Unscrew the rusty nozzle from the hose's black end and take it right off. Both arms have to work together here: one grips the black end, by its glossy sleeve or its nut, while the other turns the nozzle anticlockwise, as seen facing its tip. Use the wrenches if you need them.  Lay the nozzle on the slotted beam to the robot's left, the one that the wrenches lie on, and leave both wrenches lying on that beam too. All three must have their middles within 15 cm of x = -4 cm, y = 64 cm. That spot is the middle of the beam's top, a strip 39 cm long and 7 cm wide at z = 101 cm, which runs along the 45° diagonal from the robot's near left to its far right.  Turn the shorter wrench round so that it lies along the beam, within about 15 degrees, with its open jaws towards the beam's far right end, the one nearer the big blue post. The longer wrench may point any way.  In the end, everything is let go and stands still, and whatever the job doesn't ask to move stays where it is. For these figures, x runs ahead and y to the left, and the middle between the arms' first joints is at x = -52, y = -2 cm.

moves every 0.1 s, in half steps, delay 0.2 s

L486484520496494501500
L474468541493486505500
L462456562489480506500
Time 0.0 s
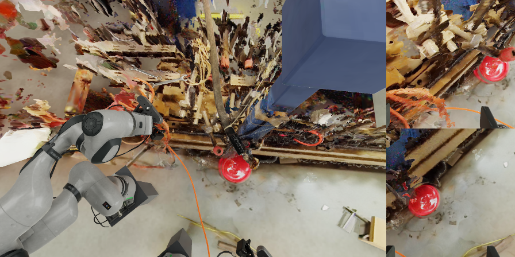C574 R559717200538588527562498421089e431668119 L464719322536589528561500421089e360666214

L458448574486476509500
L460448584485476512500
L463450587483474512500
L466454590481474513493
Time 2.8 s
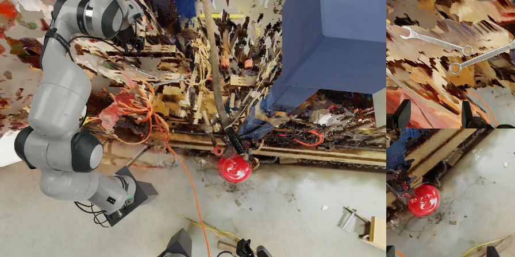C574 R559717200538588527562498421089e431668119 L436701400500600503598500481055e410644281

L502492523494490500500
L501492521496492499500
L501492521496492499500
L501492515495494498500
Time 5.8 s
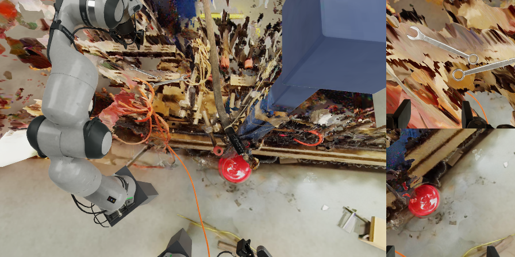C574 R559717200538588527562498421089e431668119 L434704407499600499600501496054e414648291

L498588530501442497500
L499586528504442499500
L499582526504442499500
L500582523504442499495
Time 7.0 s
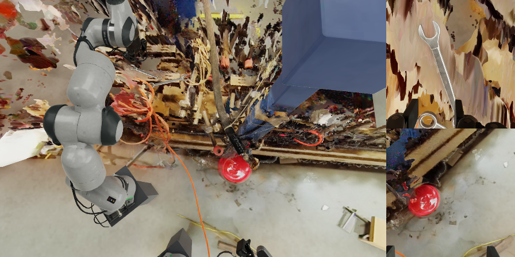C574 R559717200538588527562498421089e431668119 L431743418500600497568502573040e419655301

L503580509504458501500
L504560505504472499500
L504550505506482498500
L503540503506490498500
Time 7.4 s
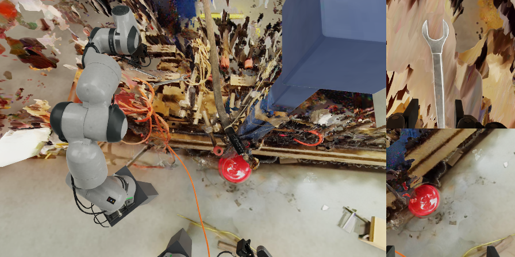C574 R559717200538588527562498421089e431668119 L431756419500600497549503587040e421658304

L503536503506494498500
L504532501
L504528501
L504520501
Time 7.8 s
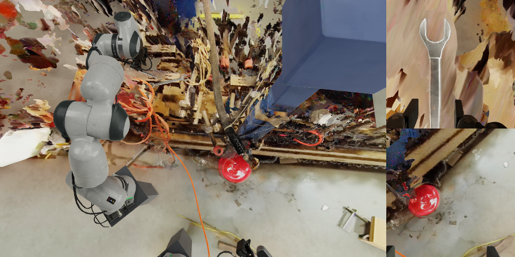C574 R559717200538588527562498421089e431668119 L431763419500600498544502590040e422659306

L507516502
L507516502
L507518502
L506520500
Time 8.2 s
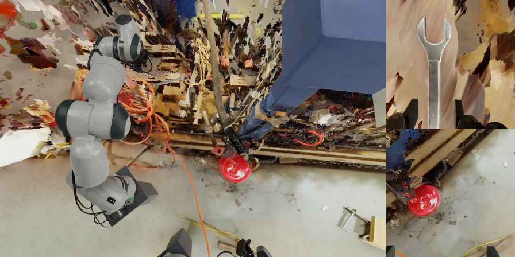C574 R559717200538588527562498421089e431668119 L430766419500600498544502590040e423660307

L506514500
L506508500
L509504501
L509500501
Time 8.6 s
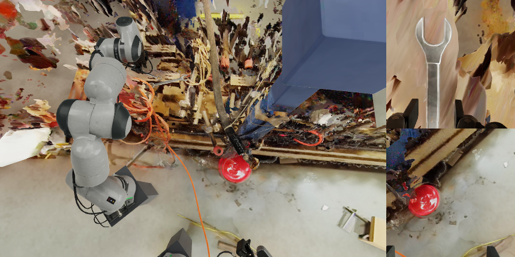C574 R559717200538588527562498421089e431668119 L430769419500600498543502590040e423661308

L509500501
L509500501
L509500501
L509500501
L506500498
L503500497
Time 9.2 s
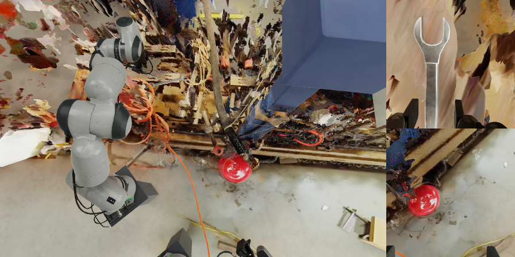C574 R559717200538588527562498421089e431668119 L431769420500600498543501590040e423661308

L501498496
L499496496
L499494496
L499494496
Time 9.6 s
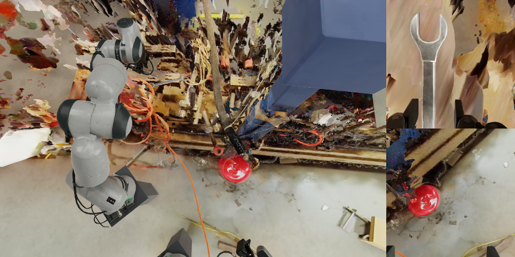C574 R559717200538588527562498421089e431668119 L431770420500600499543500590040e423661308

L497502491
L494510483500498500500
L495512485
L497510486
L499506492
L500500494
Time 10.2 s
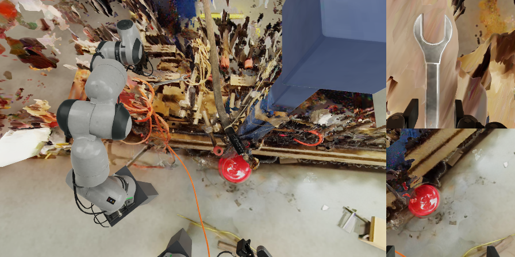C574 R559717200538588527562498421089e431668119 L431771419500600499543500590040e423661307

L501498496500500500460
L501496497500500500460
L501496497500500500463
L500498494498500501472
